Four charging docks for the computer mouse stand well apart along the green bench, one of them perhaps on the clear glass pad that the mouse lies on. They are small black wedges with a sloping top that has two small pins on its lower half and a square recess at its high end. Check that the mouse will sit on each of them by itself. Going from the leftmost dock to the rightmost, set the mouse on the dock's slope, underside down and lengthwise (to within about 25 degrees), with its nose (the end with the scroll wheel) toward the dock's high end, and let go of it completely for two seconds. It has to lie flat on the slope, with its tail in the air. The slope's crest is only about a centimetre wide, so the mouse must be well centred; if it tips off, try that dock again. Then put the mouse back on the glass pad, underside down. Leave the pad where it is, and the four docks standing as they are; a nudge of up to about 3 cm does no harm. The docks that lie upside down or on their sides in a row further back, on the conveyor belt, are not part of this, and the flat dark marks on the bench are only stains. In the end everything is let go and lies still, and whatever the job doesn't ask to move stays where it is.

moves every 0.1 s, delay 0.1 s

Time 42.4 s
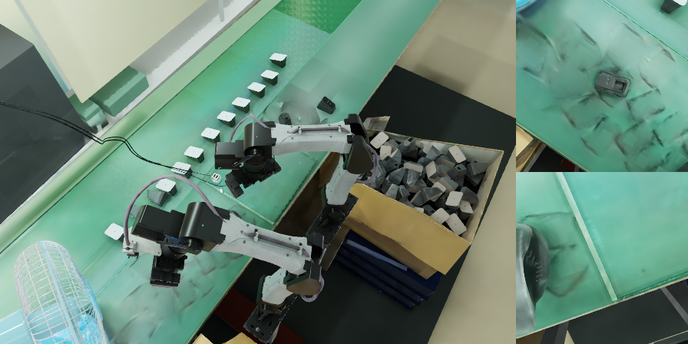C559 R495743385492598516583498555094 L441718325453588503502498600093

R472510470495501500500
R476509473495501500500
R478507475496501501500
R482506479496501501500
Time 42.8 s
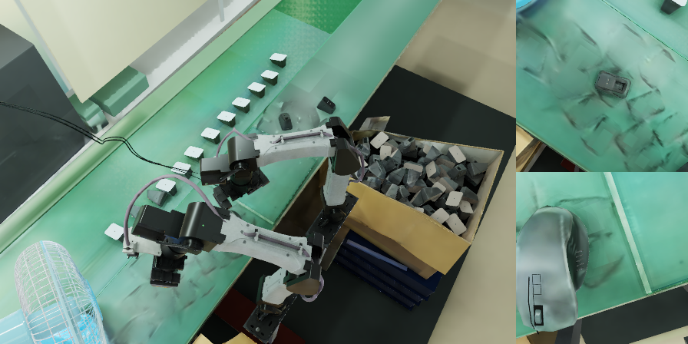C559 R488747378494599512583498556094 L441718325453588503502498600093

R484505482497500500500
R486504485
R487504486
R489503487498500501500
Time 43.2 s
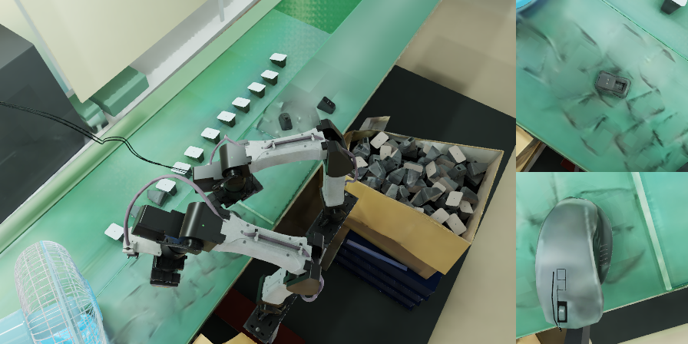C559 R484748374495599510582498557094 L441718325453588503502498600093

R489503488
R489503488498500501500
R489503487
R490503489
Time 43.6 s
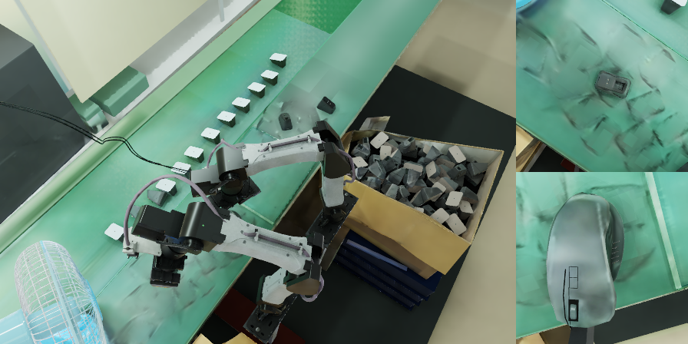C559 R483749372494599510582499557094 L441718325453588503502498600093

R492502491
R493501493
R493500494
R494500494
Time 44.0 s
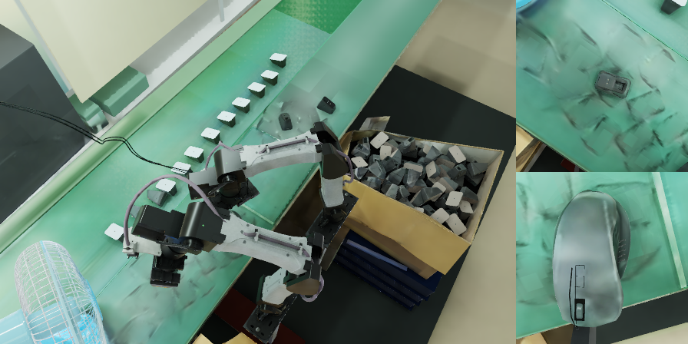C559 R482749371494599509582499557094 L441718325453588503502498600093

R494501494
R496501495
R497501497
R499500498
